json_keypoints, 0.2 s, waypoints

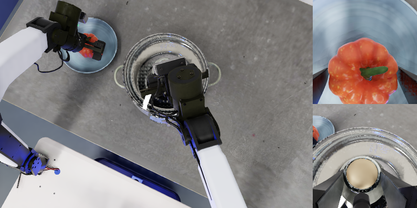R 397 44 193, 54 51 -67, 67 -75 -3, 46. L 404 328 29, 27 -3 -96, 8 -100 5, 88. Camera 211 -13 805, 15 7 -99, 42 -91 0
{"right": {"points": [332.6, -16.9, 273.9, 375.4, 68.3, 194.0, 419.1, 19.5, 192.3]}, "left": {"points": [371.8, 331.6, 144.0, 408.8, 274.6, 31.4, 400.0, 381.7, 25.8]}}

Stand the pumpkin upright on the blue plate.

{"right": {"points": [334.9, -18.0, 258.6, 396.9, 47.8, 179.2, 409.8, 32.5, 179.1]}, "left": {"points": [372.3, 331.7, 146.4, 410.1, 273.4, 34.6, 402.1, 381.1, 28.1]}}
